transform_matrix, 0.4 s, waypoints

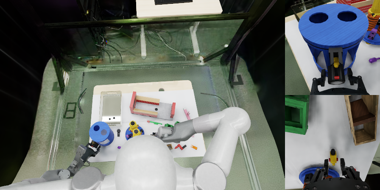R 251 -52 47, 1 26 -96, -100 7 0, 26. L 236 325 85, 73 -47 -50, -54 -84 0, 49. Camera 30 4 1229, 43 -1 -90, -6 -100 -2
right matrix: -0.065 -0.998 0.014 0.251 -0.963 0.066 0.263 -0.052 -0.263 0.003 -0.965 0.047; gripper: 0.026
left matrix: 0.419 -0.539 0.731 0.236 -0.271 -0.842 -0.466 0.325 0.867 -0.003 -0.499 0.085; gripper: 0.049

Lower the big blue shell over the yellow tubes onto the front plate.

right matrix: -0.065 -0.998 0.016 0.251 -0.962 0.067 0.263 -0.052 -0.264 0.002 -0.965 0.047; gripper: 0.027
left matrix: 0.420 -0.532 0.735 0.237 -0.269 -0.846 -0.460 0.325 0.867 -0.004 -0.499 0.085; gripper: 0.006
